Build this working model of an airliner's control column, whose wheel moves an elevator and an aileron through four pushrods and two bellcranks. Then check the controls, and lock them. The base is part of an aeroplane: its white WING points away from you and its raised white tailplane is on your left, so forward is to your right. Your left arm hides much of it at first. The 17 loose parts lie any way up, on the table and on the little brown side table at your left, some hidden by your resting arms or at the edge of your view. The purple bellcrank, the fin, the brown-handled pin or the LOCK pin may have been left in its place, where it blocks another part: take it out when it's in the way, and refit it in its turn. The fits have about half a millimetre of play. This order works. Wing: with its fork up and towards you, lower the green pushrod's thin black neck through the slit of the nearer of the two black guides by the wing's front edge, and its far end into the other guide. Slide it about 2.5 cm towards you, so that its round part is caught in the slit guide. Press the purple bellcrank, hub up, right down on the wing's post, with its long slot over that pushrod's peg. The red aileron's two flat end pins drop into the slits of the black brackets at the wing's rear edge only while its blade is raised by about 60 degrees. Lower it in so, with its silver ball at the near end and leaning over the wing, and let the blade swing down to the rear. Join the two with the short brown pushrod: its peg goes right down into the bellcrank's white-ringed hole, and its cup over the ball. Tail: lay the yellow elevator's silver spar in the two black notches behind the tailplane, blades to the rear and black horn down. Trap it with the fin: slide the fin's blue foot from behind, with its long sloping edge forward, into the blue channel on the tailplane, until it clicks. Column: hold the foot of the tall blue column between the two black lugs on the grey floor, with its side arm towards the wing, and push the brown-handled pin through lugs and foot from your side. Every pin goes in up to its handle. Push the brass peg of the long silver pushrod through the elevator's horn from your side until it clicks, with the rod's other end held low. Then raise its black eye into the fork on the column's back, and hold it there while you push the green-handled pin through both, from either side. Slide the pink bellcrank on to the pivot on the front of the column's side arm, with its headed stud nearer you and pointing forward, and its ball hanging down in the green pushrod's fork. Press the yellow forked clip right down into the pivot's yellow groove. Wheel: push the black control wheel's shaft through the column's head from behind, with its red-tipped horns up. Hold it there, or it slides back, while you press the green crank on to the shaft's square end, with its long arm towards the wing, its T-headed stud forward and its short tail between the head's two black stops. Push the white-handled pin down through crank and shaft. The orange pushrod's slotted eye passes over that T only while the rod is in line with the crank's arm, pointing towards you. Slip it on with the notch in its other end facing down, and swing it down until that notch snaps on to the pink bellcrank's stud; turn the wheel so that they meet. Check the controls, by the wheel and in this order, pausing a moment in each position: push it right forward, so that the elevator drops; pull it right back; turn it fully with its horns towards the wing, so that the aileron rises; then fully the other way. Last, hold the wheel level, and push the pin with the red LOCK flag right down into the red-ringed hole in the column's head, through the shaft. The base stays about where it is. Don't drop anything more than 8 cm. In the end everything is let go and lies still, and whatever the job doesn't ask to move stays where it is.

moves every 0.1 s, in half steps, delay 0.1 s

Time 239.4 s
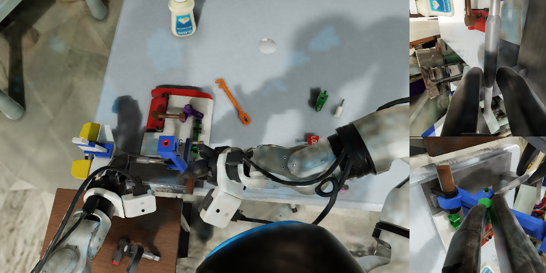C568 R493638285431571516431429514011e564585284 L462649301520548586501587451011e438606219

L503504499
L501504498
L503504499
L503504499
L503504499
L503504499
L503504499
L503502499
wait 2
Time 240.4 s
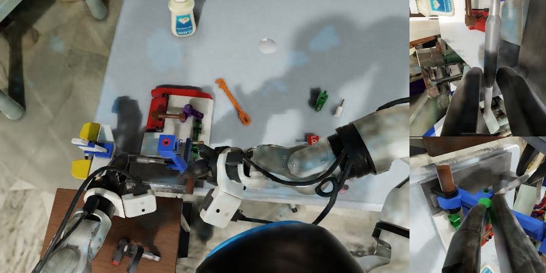C568 R493638285431571516431429514011e563585284 L462649301520547586502587451011e438607219

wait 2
R503508486498500499490
R505514474494498498490
R504522451494496500490
R500524437494496500490
R476510447503498509490
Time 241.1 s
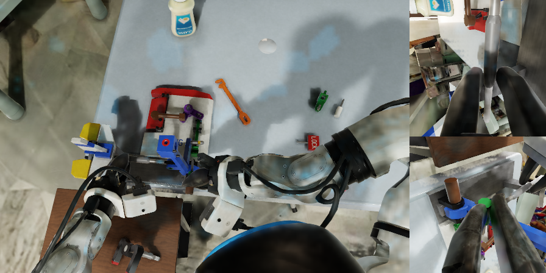C568 R493640279431571513430430514011e561587285 L462649301520548586501587451011e438607219

R453496471513504517490
R446504503523512518490
R453518526527520515490
R471524537527520509490
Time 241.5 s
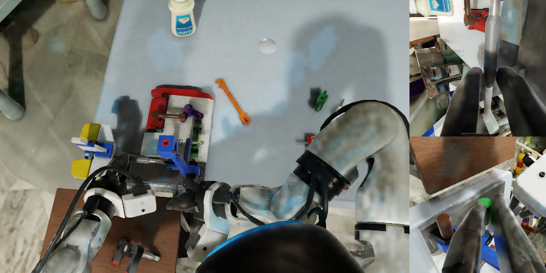C568 R486642272426565517436424511011e550593288 L462649301520548586501587451011e438607219

R483524537525518506490
R492518525520512503490
R495512515514508503490
R499502510508504501490
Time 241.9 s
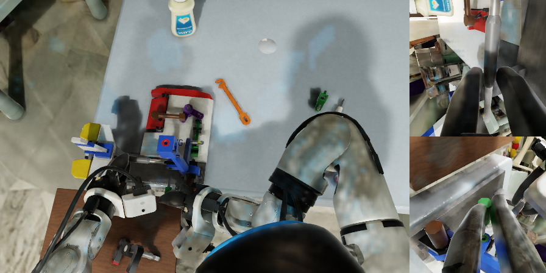C568 R482647276426560531438421506011e542600287 L462649301520548586501587451011e438607219

R500500506
hold
hold
hold
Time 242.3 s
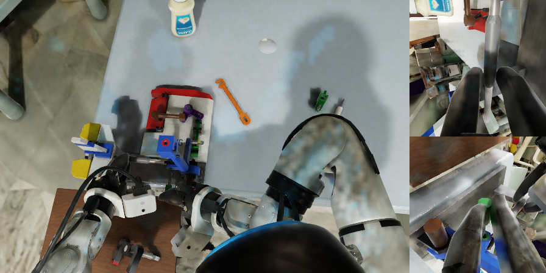C568 R482648277427560533438421506011e541601287 L462649301520548586501587451011e438607219

hold
hold
hold
hold
